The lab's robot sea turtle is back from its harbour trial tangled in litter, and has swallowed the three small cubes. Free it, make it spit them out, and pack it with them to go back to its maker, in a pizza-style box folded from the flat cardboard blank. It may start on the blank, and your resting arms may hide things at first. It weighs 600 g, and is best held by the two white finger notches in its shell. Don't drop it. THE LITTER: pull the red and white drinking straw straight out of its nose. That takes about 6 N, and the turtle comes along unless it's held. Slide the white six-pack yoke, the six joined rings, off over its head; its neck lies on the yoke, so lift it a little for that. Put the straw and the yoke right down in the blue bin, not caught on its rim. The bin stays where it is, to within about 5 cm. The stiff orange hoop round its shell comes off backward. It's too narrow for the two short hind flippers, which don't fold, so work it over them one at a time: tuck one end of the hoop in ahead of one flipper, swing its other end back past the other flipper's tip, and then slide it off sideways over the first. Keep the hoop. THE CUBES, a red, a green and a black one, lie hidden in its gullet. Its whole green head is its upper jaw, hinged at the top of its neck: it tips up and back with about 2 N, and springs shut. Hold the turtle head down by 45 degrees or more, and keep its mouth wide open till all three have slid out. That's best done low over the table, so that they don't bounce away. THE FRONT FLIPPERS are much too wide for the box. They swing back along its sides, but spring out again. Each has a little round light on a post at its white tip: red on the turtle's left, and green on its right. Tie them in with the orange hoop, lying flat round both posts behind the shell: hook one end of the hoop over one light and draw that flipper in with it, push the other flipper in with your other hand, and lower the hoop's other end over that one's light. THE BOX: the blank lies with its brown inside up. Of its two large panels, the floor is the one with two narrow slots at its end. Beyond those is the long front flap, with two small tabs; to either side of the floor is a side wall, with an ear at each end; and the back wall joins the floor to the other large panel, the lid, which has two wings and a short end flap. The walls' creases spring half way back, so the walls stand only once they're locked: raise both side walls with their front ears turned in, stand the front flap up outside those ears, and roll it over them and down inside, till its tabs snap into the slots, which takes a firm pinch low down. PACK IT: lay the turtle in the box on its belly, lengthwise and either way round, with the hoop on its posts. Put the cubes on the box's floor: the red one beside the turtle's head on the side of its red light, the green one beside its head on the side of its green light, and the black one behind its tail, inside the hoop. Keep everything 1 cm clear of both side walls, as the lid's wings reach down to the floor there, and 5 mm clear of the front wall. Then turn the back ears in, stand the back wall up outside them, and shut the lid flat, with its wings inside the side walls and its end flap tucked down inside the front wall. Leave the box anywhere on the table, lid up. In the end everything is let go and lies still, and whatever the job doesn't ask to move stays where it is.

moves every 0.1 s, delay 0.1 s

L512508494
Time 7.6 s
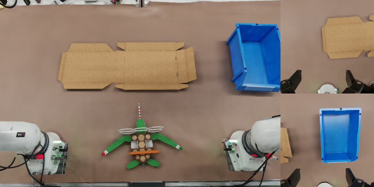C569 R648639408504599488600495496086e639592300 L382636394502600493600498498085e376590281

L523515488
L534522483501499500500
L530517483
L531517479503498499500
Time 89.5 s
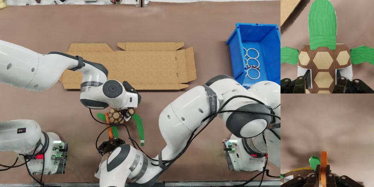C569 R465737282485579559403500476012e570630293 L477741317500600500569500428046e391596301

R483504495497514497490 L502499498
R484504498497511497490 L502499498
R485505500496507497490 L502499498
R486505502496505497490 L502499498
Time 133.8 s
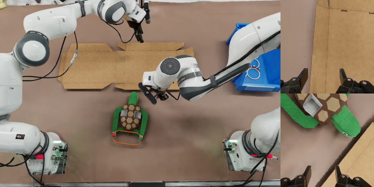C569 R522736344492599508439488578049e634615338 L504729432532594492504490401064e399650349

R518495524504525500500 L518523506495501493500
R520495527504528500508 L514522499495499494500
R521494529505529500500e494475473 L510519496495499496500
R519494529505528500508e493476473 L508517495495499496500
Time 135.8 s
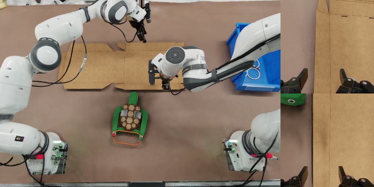C569 R534737361499599514495486599061e634609332 L507735433537592487502485401064e404660350

R501491506504504500500 L502500501
R501491506504504500500 L502500501
R501491506504504500500 L502500501
R501491506503504500500 L502500501
R501492506503503500500 L502500502
R501492505503503499500 L502500502
R501493505503502499500
R501494504503502499500
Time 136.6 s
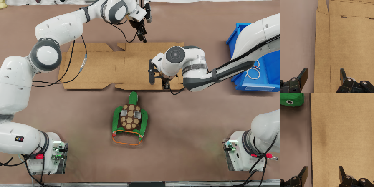C569 R534736361499599515497485599061e634608331 L508735433538592487502485401064e404660350

R501494504503502500500
R501495503503502500500
R501495503503502500500
R501495503503502499500
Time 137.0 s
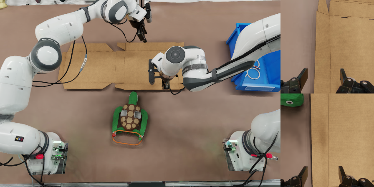C569 R534736361499599515497485599061e634608331 L508735433538592487502485401064e404660349

R501495503503502499500
R501495503503502499500
R501495503503502499500
R501495503503502499500
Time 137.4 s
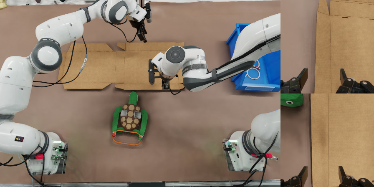C569 R534736362499599515497485599061e634608330 L508735433538592487503485401064e405661349

R501495503
R501497502
R501498501
hold
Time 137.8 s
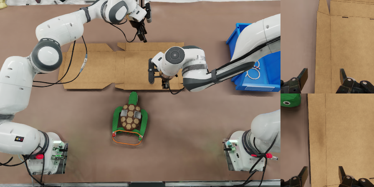C569 R534735362500598518498482598061e633607329 L508735433538592487503485401064e405661349

hold
R501502498
R501502498
R500502498
R500501498
R500501498
R500501498
R500501498
R500512498 L500510499
R500522497 L500520498
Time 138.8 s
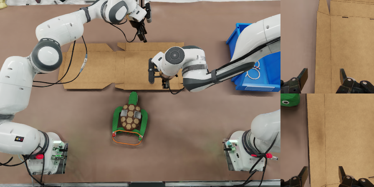C569 R534735363500598518498482598061e632606328 L508735434538592487503485401064e405661349

R500531497 L501529498
R499535498 L503535496500501500500
R497538498 L504537496
R495540497 L504536496
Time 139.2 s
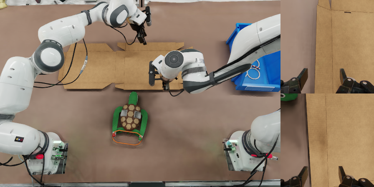C569 R536742362502598519500481598061e629608330 L508744433537592487502486401064e406664349

R494538496498499502500 L503531498
R493535497497499502500 L503526500
R492530498498498502500 L502520501
R490526500498498502500 L502516502
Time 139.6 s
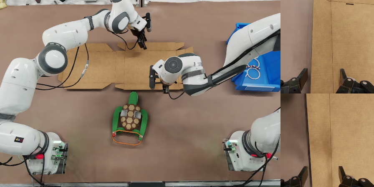C569 R537750361502598518500482598061e627611333 L508752432537592487502485401064e406668349

R490524501499498502500 L502515502
R490524501499498502500 L502515502
R491520500 L502512502
R491516499 L502508502
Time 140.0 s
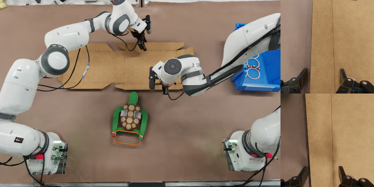C569 R537755361502598518500482598061e626614336 L508756432537592487502485401064e407670349

R491513499 L502505501
R491511500 L501503501
R492511504 L501502497
R492511508 L501502493
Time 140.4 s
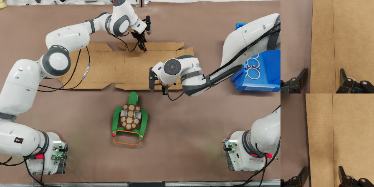C569 R536755361501598518500482598061e625615336 L509757432537592487502486401064e408671349

R493508510 L501500490
R493506510 L499497488
R493503508499497502500 L496492487
R494500507499497501500 L494487488
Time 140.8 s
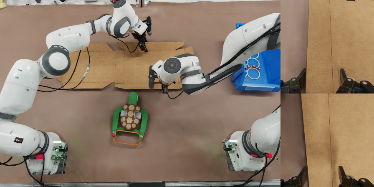C569 R536754364501598518501482598061e626615337 L510757432539592488501487401064e407671349

R495498508498497501500 L493485486
R495495510498497501500 L495485483
R496493511498497501500e507504505 L496485481498499502500
R497492511498497500500e507503504 L497486479497499502500
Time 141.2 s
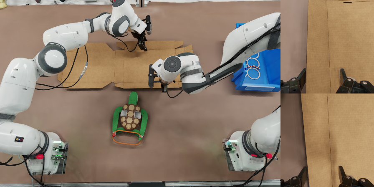C569 R535753365500598518501482598061e626615337 L510753431539592489501488401064e405667350

R497491512499497500500 L497487477497499502500
R498490514499497500500 L497487477497499501500
R499490513499497500495 L497488477497499501495
R500492512499497499495 L497489477497499501495
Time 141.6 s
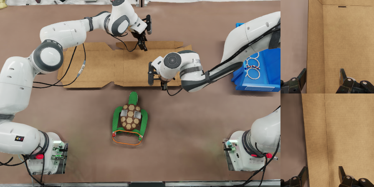C569 R534751367499598518501483598061e627615337 L509751429538592489500488401064e403664350

R501497507500497499461 L496494481497499501460
R502501504500497498465 L496499484497499501462
R502503501500497498466 L497501487497499501463
R503503502500498498482 L497501487497499501478
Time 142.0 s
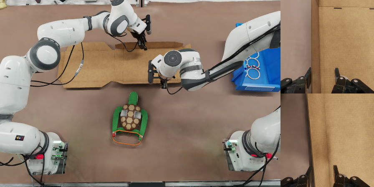C569 R534750368498598517501483598024e627614336 L509750428538592489500488401029e401661351

R503504502 L498501487497499501492
R504504502 L499501486497499501500
R504504502 L499501486497499501500
R504504500500498498489 L499501489497499501489
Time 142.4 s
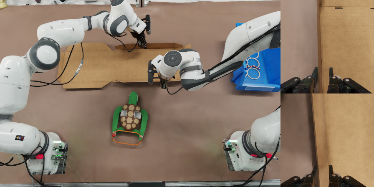C569 R534750368498598517501483598022e627614336 L509750428538592489500488401021e401661351

R504504498500498498489 L499501491497499501489
R504504495500498498478 L499502493497499501478
R503504494500498498488 L499501495497499501488
R504504495500498498490 L500501495497499501489
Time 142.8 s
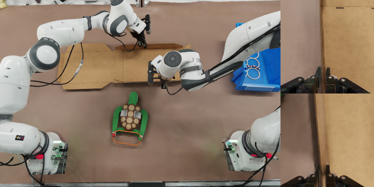C569 R533750367498598517500483598007e627614336 L508750429538592490501488401007e401661351

R506506496 L501502493497500501500
R507507497 L500502494497500501500
R507507498 L499501495497499501500
R507507498 L499501495
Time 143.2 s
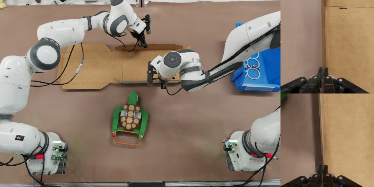C569 R533749367498598518500482598003e627614336 L508750428538592489501488401003e401661351

R507507498 L499501495
R507507498 L499501495
R507507498 L499501495
R507507498 L499501495
R506506498 L499501496
R506506499 L500501496
R506506499 L500501496
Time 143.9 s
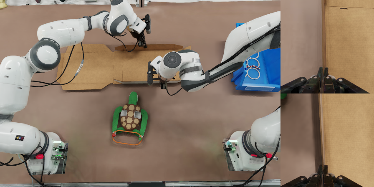C569 R533749366498598518499482598003e627614336 L508750428538592488502486401003e401662351

R506506499 L500501496
R506506499 L500501496
R506506499 L500501496
R506506499 L500501496
R506506499 L500501497
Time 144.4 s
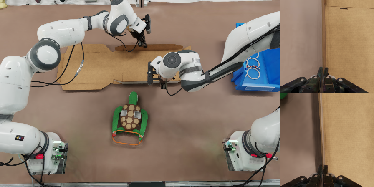C569 R533749366499598518499482598003e627614336 L508750428538592488502486401003e401662351

R505506499 L500501497
R505506500 L500501497
R505506500 L500501497
R505506500 L500501497
R503506500497500499497 L499500496501501501496
R502505500495500499497 L498500495503501501496
R499504499493500499497 L497500493505501501496
R496504498491500500497 L496499492506501500496
R491503497490501500497 L493499490507502500496
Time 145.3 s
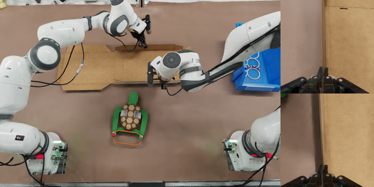C569 R534749366500599517499483599003e627614336 L509750428538592488502487401003e401661351

R486502495489501501497 L489499488508502500496
R481502493488502501497 L486499486508503501496
R477501491488502502497 L484498484508503501496
R473501490488502503497 L481498484508503502496
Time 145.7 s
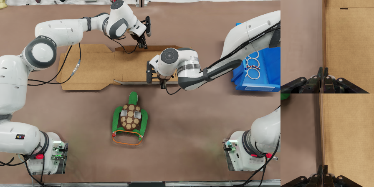C569 R533749365502599511500489599003e628616338 L509750426539592493501492400003e397658351

R471500490489502503497 L479498484508503502496
R470500489491503503497 L478498484507503502497
R469500489493503503497 L478498484505503502497
R469500488495503503497 L478498485504503502497
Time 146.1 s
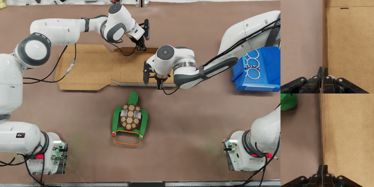C569 R528749361502600503502497600003e626620341 L507750422539592496498496400003e393653352

R469500488496504503497 L479498485504504502497
R469500488497505503497 L480498485504504501497
R470500488497505503497 L480498485504505501497
R471500489497505502497 L481498486504505501497
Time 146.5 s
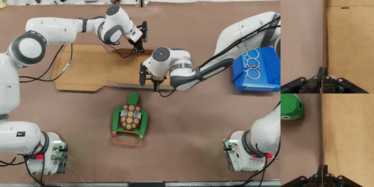C569 R523749357502600502504498600003e623621341 L504750418539592495496496400003e389650351

R472500490497505502497 L482497487504505501497
R473500491497505502497 L483498488504505500497
R475500493498504502498 L483497489504505500497
R476500493498504502497 L484497489504505500497
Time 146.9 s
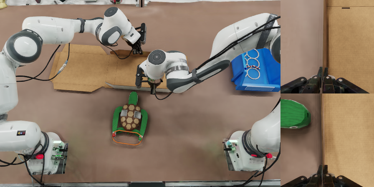C569 R519749353502600502507498600003e620622341 L501750415538592494494496400003e387648351

R477500493498504503497 L485497489504505500497
R479500493497504503498 L486497489504505500497
R480500493497504503497 L487497489505505500497
R482500496497503503497 L488497491505504500497
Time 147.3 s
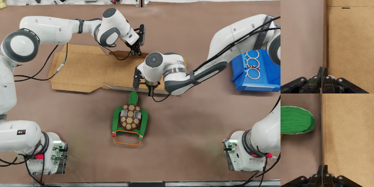C569 R517749351502600502509498600003e618622341 L500750413538592493493496400003e385647351

R483500495497503502497 L488497491505504500497
R483500495497503502497 L488497490504504500497
R484500494498503502497 L488497490504504500497
R485500494498502502497 L489497490504503500497
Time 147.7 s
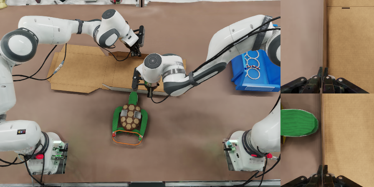C569 R516749349502600502510498600003e617622340 L499750412538592493492496400003e384646351

R486500495498502502498 L489497490504503500497
R487500495498502502497 L490497490504503500497
R487500497498502502498 L490497492504503500497
R488500498498502502498 L490497493504503500497
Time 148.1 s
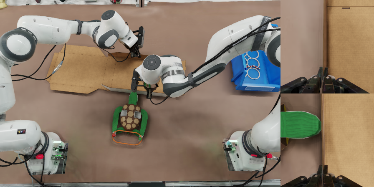C569 R515749348502600502510498599003e617622340 L499750410538592493491496400003e383645351

R489500499498501502497 L491497494504502500497
R489500500498501502497 L491497495504502500497
R489500500498501502498 L491497495504502501497
R489500500498501502498 L491497495504502501497
R489500500498501502497 L491497495504502501497
R489500500498501502498 L491497495504502501497
R489500500498501502497 L491497495504502501497
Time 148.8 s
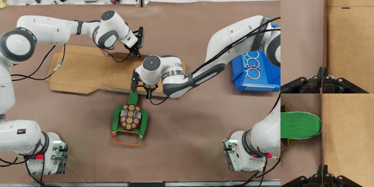C569 R515749347502600501511498599003e616623340 L499750410538592493491497400003e383644350

R490500501498501502498 L491497496503502501497
R493500501 L493499496
R496500501 L495500497
R498500501 L497502497
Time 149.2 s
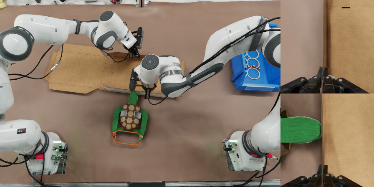C569 R512749347501600500512500599003e615623341 L497748409538592495489499401003e382642350

L498503497
L498504497
L498504497
L498504497
L498504497
L498503498
L499502498
